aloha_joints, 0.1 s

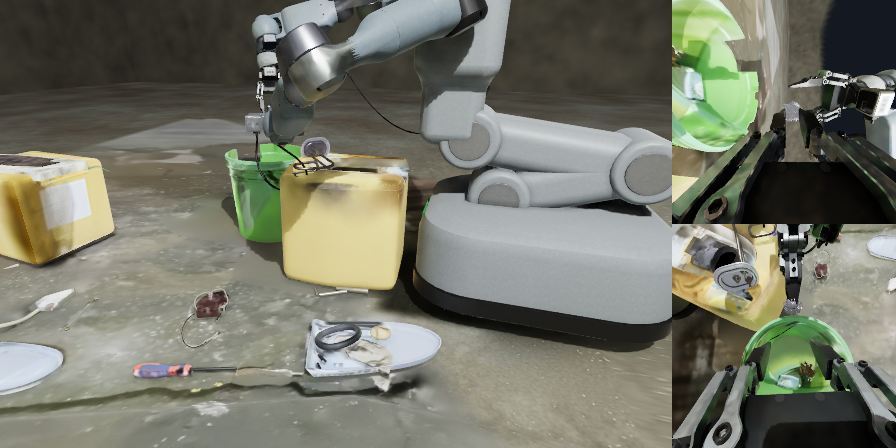R joints -141 -67 87 49 52 17 -82, 579 -114 436, -22 40 -89, 86 51 2, 56. L joints 1 -44 66 -93 -153 5 20, 554 -60 435, 49 -86 -9, 4 -8 100, 16. Camera -60 1206 633, 28 -88 -38, -95 -30 0
[0.022, -0.762, 1.146, -1.627, -2.677, 0.088, 0.353, 0.16, -2.464, -1.168, 1.520, 0.855, 0.904, 0.297, -1.423, 0.55]

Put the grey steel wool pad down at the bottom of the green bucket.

[0.091, -0.870, 1.035, -1.555, -2.643, 0.084, 0.275, 0.00, -2.466, -1.201, 1.449, 0.792, 0.977, 0.337, -1.443, 0.56]
